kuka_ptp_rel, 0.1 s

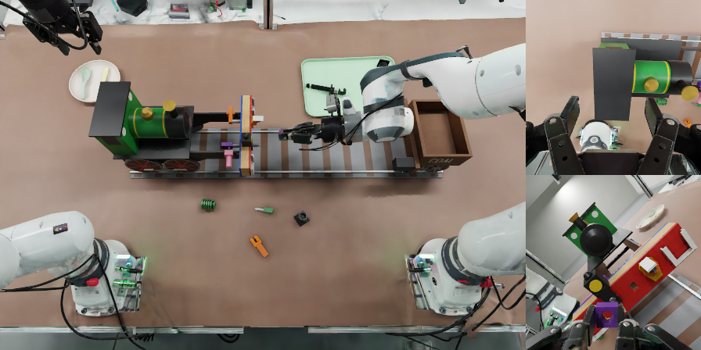R joints -3 16 41 -139 117 128 -118, 354 -37 197, 2 97 -25, 74 -18 -65, 24. L joints 18 -22 -24 -114 -8 95 -4, 444 452 457, 0 0 -100, 3 -100 0, 70. Camera -92 21 1039, 35 1 -94, 0 -100 -1

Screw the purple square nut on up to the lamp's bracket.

R: PTP_REL {A1 0.74, A2 3.36, A3 -1.29, A4 0.68, A5 -0.31, A6 -2.28, A7 -6.46}
R: GRIP(0.2)
L: GRIP(70.3)
